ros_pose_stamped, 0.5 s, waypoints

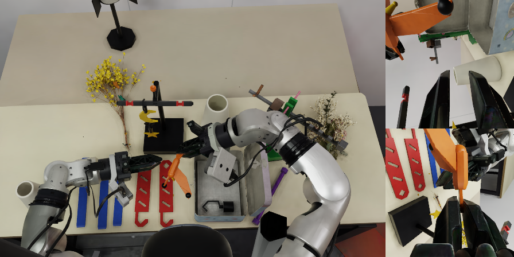R 271 13 214, -3 80 -60, 10 60 80, 3. L 281 71 144, 17 -97 -16, 10 18 -98, 17. Camera -9 -3 864, 46 -2 -89, -5 -100 -1
right_pose: {position: {x: 0.2709, y: 0.0126, z: 0.2135}, orientation: {x: -0.037, y: -0.893, z: -0.448, w: 0.035}}
right_gripper: {position: 0.0029}
left_pose: {position: {x: 0.2805, y: 0.0710, z: 0.1444}, orientation: {x: -0.017, y: 0.763, z: -0.639, w: 0.098}}
left_gripper: {position: 0.0169}

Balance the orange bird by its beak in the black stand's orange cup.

right_pose: {position: {x: 0.3126, y: 0.0265, z: 0.2667}, orientation: {x: -0.120, y: -0.792, z: -0.597, w: -0.037}}
right_gripper: {position: 0.0000}
left_pose: {position: {x: 0.3144, y: 0.0930, z: 0.1116}, orientation: {x: -0.105, y: 0.700, z: -0.700, w: 0.100}}
left_gripper: {position: 0.0161}
